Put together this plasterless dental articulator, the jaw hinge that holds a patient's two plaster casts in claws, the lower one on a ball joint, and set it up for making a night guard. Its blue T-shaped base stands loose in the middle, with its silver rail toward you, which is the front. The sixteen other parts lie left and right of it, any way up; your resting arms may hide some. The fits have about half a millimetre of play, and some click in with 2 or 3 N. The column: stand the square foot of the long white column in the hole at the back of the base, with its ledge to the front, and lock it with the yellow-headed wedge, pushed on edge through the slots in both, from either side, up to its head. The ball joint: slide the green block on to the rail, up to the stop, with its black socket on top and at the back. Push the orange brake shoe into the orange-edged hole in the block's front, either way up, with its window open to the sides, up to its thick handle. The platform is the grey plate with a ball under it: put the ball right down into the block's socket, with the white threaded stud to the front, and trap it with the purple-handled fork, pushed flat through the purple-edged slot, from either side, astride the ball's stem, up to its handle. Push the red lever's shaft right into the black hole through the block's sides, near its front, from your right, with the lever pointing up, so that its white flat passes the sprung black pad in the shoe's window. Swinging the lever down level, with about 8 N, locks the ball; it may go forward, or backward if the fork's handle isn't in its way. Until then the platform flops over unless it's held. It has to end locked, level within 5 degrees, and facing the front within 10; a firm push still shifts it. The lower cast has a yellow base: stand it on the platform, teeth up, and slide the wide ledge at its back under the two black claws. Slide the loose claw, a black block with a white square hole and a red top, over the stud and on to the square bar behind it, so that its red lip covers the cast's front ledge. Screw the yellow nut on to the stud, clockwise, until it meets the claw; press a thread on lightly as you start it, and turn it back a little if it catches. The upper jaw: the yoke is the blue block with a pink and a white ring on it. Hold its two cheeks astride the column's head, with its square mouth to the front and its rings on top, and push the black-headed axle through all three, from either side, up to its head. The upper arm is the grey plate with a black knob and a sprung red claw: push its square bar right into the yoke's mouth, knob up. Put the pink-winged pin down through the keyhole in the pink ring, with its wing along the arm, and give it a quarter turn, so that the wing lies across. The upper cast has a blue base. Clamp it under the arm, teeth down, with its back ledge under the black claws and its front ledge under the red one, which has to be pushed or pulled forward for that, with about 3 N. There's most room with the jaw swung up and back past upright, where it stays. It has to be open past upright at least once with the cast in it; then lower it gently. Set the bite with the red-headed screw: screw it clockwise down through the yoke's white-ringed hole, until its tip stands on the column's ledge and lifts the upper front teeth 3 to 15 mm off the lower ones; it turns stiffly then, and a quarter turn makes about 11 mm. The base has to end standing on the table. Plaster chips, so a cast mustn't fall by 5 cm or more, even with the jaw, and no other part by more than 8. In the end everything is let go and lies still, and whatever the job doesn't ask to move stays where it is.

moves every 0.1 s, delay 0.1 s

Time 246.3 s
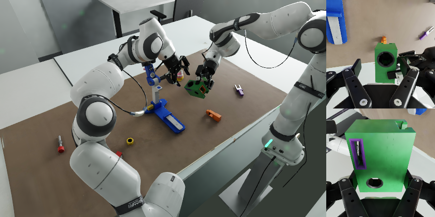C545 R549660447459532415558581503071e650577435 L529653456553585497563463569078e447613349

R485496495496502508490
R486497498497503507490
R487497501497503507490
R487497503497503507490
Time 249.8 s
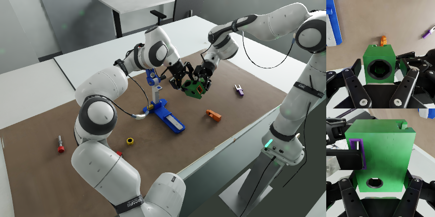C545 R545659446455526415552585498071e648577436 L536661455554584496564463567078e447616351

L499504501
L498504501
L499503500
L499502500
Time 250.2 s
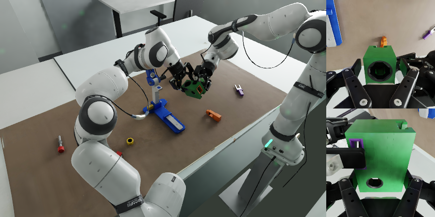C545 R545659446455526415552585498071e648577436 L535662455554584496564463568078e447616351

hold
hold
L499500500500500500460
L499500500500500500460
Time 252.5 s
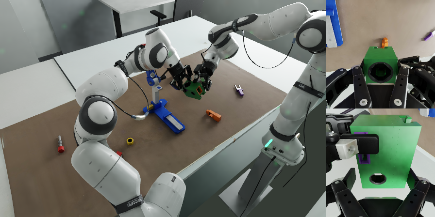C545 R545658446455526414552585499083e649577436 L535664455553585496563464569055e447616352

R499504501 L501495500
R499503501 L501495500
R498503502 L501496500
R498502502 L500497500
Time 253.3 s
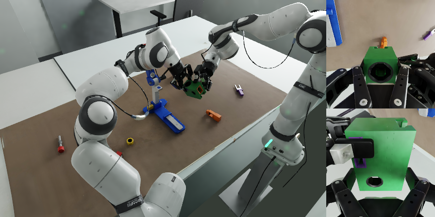C545 R546659446455526415553585498083e649577436 L536663455553585496563463568055e447616351

R517489536
R513489529
R513490527503497498500 L499488491501501503490
R513494524507495495500 L498476483501501507490
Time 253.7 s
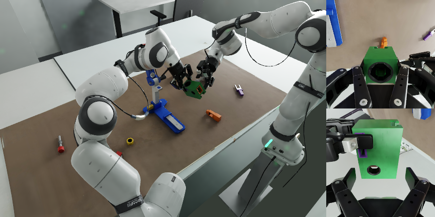C545 R551657454453528416553585499083e650577437 L535662455553585496563463568055e447616351

R509495518506495495500 L497476481501501508490
R509495514508495494500 L498487470501501511490
R511497510509495492500 L500501461501501514490
R513499508511494491500 L502512453501501515490
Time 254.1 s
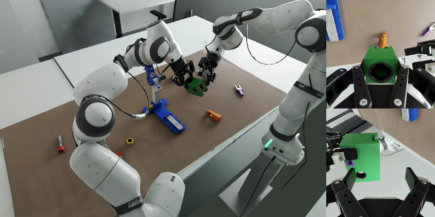C545 R554657459458536417557582506083e651577437 L536655452551586497565464567055e447613349

R513500506513494491500 L503521449500501515490
R512501503514495491500 L504526450501501514490
R511503500515495491500 L504529453501501513490
R511506496515495491500 L505531456502500512490
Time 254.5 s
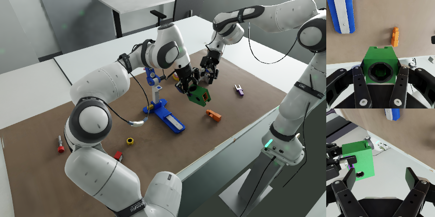C545 R559658462467550420565574520083e652577435 L539658436540592496571472565055e446607341

R511508494515495490500 L504533457502500511490
R511509493515495490500 L504533458502500510490
R511512490515495491462 L503535459501501511490
R512514488515495491462 L502537460501501511490
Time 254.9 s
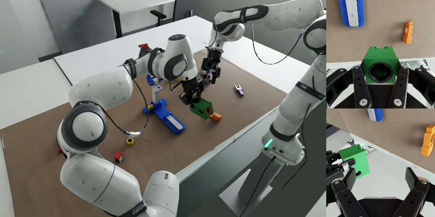C545 R563661462478565427571562533083e654576431 L541665423531595497574478563055e444604334

R514516487515496491463 L502538462502501511490
R515517486516496491478 L500541466502501512490
R515518485516496491493 L497543468502501512490
R515518484516496491500 L494545471502501513490
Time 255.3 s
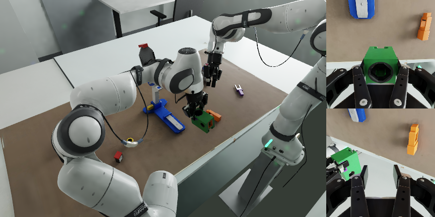C545 R567666460488576437574549545046e656575426 L543675412522597497577484561055e444602330

R515519483516495491500 L487547483502501514490
R515520483516495491500 L481548493502501514490
R514520484515495491500 L478547502502501514490
R514524484517495490500 L475542513501500512490
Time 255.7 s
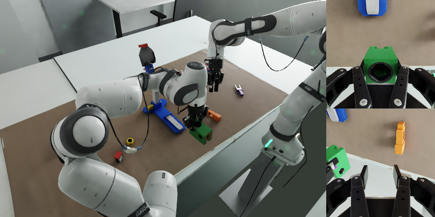C545 R570671456498585447576536554046e659575421 L541685406513599498580491560055e445600329

R514526484518495490500 L475535519501501510490
R511521487515496492500 L481524518501501508490
R511520488514496493500 L485516517501502506490
R510518491513496494500 L489510516501502504490
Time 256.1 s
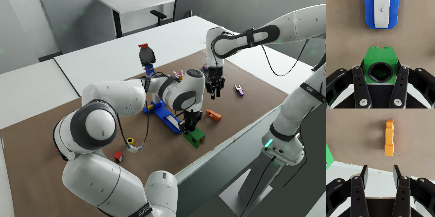C545 R574679452511592463576516562046e660575416 L535696409505600499579497561055e449598330

R509517492512496494500 L490508516501503504490
R507514493511497495500 L490507514500503503490
R505510494508498497500 L492506511500503503490
R504507496506498498500 L494505509500503503490
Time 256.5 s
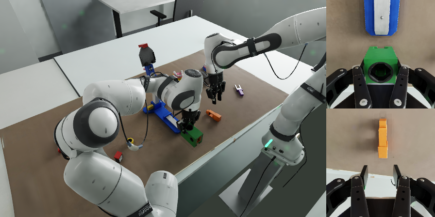C545 R576685450518595473575504566046e661575414 L533698412504600499579497561055e450598331

R504507497504498499500 L495505507500503503490
R504507497504499499500 L496504506500503503490
R503508496503499499500 L496504506500503503490
R503509495503499499500 L496504505500502503490
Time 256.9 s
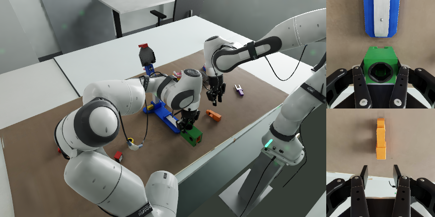C545 R577687449520595476575501566046e660575414 L532698413504600499579498561055e450598332

R502507496503499500500 L496504505501502503490
R501504497 L497503503501501503490
R500502498 L498501502
hold
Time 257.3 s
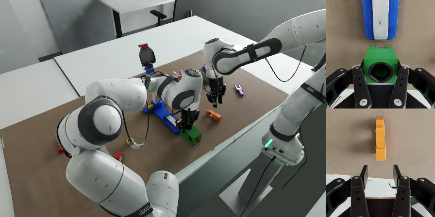C545 R578689448520595477575500566046e660575414 L532699414502600499581499559055e452597333

hold
R500500498
R501499498
R501499498
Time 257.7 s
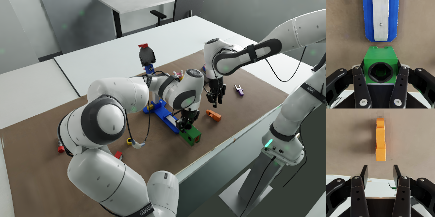C545 R578689448520595477575500567046e661575414 L531699414500600500581500559055e453596332

hold
hold
hold
hold
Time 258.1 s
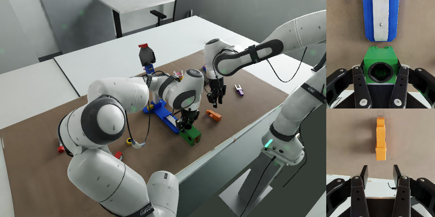C545 R578689448520596479574499567046e661575413 L531699414500600500581500559055e453596332

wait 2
L499499500
L498499502499500498490
L497498504
L497497505498500498490
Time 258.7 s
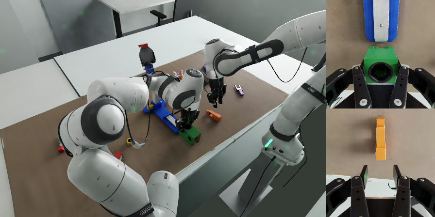C545 R578689448520596479574499567046e661575413 L531699414500600500581500559055e453596332

L497497504498500498490
L499498503498500498490
L500499501497500498490
L500499500497500498490
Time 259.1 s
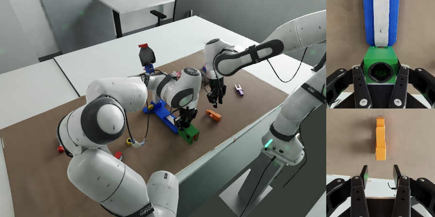C545 R578689448520596479574499567046e661575413 L529699417501600500580499560055e453596332

L501499500497500498490
L501499500497500498490
L502499499
L502500499
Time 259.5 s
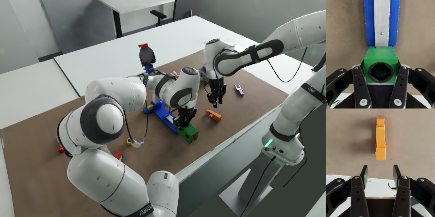C545 R578689448520596479574499567046e661575413 L528699418501600500580499560055e452596333

L502501499
L502501498
L503502498
L503502498
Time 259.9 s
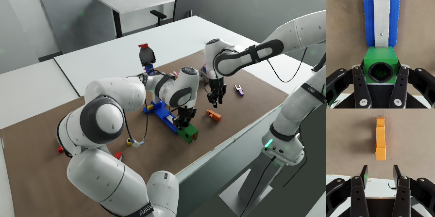C545 R578689448520596479574499567046e661575413 L528699418502600500580499560055e452597333

L502502499
L501501499
L501501500
L500501500
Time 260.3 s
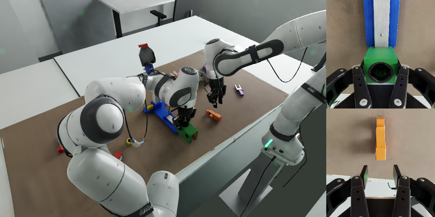C545 R578689448520596479574499567046e661575413 L528699418502600500580499560055e452597333

L500501501
L500501501
hold
hold
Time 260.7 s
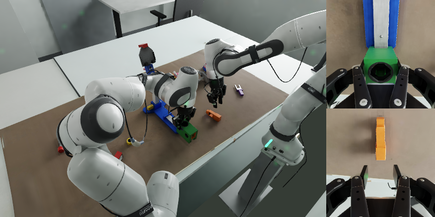C545 R578689448520596479574499567046e661575413 L528699419502600500580499560055e452597333

L501501498
L501501498
L501501498
L501501497
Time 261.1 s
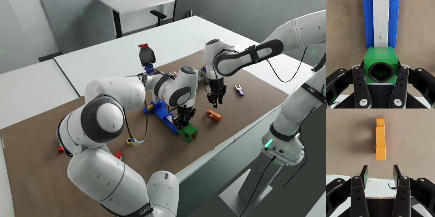C545 R578689448520596479574499567046e661575413 L527699419502600499580499560055e452597334

L501501497
L501500497
L501501497
L501501497
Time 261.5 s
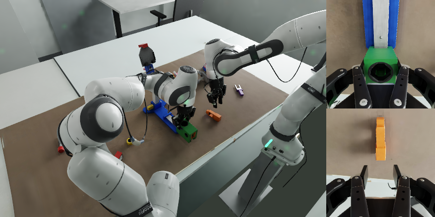C545 R578689448520596479574499567046e661575413 L527699419502600498580499560055e452598334

L501501497
L501501497
L501501497
L498501501
L494500506
L492500509
L490500512
L487500515
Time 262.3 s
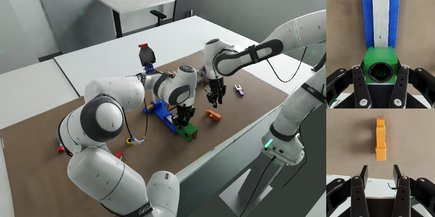C545 R578689448520596479574499567046e661575413 L527699419503600497580499560055e452598335

L486500517
L485500518
L485501518
L486501518
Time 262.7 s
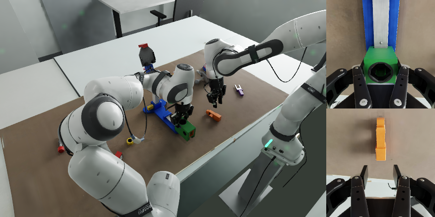C545 R578689448520596479574499567046e661575413 L525699422504600496580500560055e452599336

L485501519
L483501521503500502490
L481501524503500502490
L478501527504500503490
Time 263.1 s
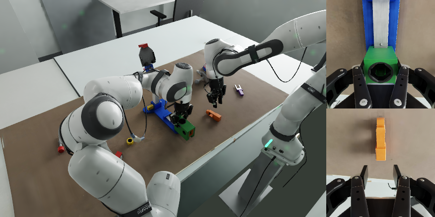C545 R578689448520596479574499567046e661575413 L525699423504600494580500560055e451600337

L476501531504500503490
L473501534505501503490
L471501537506501504490
L469500540507501504490
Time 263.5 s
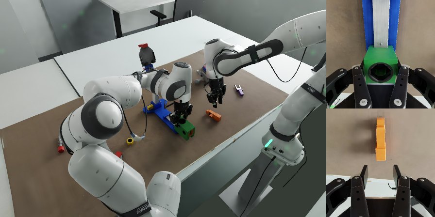C545 R578689448520596479574499567046e661575413 L525699423505600492580500560055e451601338

L467500542507500504490
L500500500500500500490
L500500500
hold
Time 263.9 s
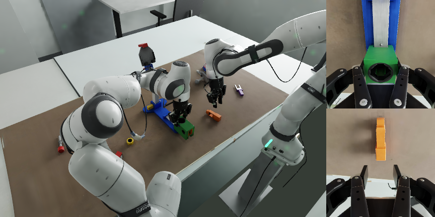C545 R578689448520596479574499567046e661575413 L524699424507599490580500560055e451601339

hold
L499500500503500502490
L498500501505500504490
L498500502505500504490
L496500504506500504490
L495500505506499504490
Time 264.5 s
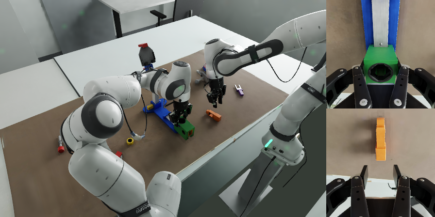C545 R578689448520596479574499567046e661575413 L525699424506599491581501559055e451601339

L494500506506499504490
L494500507506499504490
L493500507507499505490
L492500509507499505490
L491500510507499505490
L490500512507498505490
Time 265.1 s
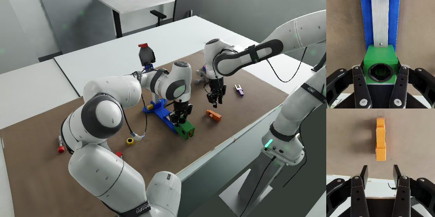C545 R578689448520596479574499567046e661575413 L525699423506599491581501558055e451601339

L489500514507498505490
L487500515507498505490
L486500517507498505490
L485500518507498505490
L484500520508498505490
L483500521508498505490
L482500523508498505490
L481500524508498505490
L480500525508498506490
L480500525508499506490
L480500525508499506490
L482500523508499506490
L483500521507499505490
L484500520507499505490
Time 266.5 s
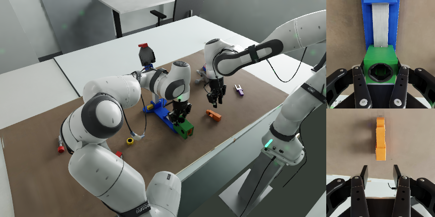C545 R578689448520596479574499567046e661575413 L523699425505600493581500559055e451601339

L486500517506499505490
L491500511504499504490
L497499503502499503490
hold
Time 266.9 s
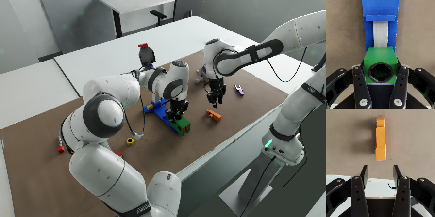C545 R578689448520596479574499567046e661575413 L520699431502600498581499559055e451601339

L502500497
L502500496
L502500496
L502500496
